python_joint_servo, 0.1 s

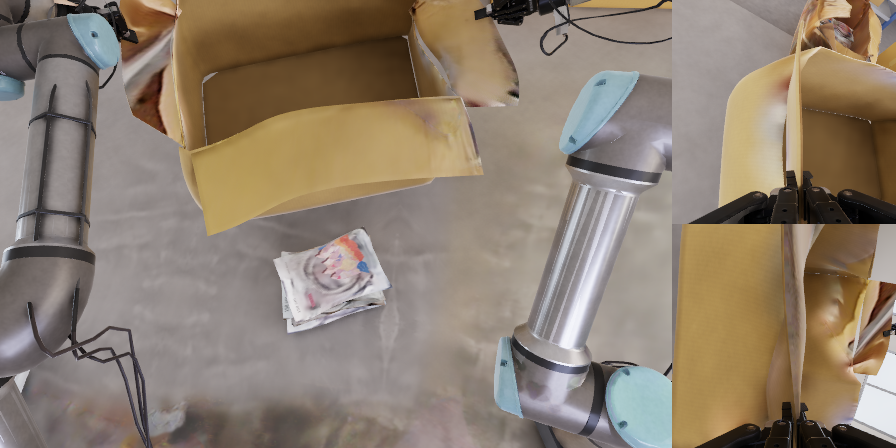R joints 56 -43 50 -65 -24 -52, 814 -469 465, 33 88 -34, -18 41 89, 5. L joints 80 -50 40 -111 -112 167, 866 262 600, 42 -45 -79, -15 -89 43, 6. Camera 20 -1 1162, 49 -3 -87, -26 -96 -11
right.servo_j([0.986, -0.756, 0.870, -1.134, -0.413, -0.912])
right.gripper.move(0.005)
left.servo_j([1.396, -0.873, 0.694, -1.945, -1.955, 2.908])
left.gripper.move(0.006)

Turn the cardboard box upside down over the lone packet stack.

right.servo_j([0.945, -0.721, 0.755, -0.669, -0.361, -1.172])
right.gripper.move(0.000)
left.servo_j([1.428, -0.901, 0.654, -1.839, -2.065, 2.887])
left.gripper.move(0.000)
